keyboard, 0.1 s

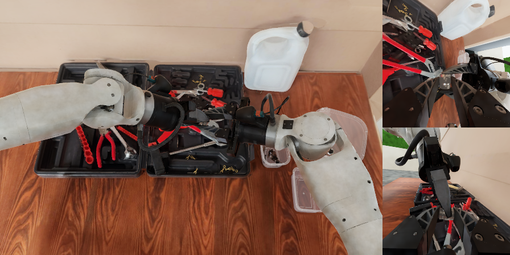R 32 660 367, -92 26 30, 29 -8 95, 27. L 24 657 365, 79 60 16, 62 -77 -18, 22. Camera 788, 0 88 47, 100 0 0

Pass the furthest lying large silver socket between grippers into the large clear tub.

R> d1 s1 x27 L> x22
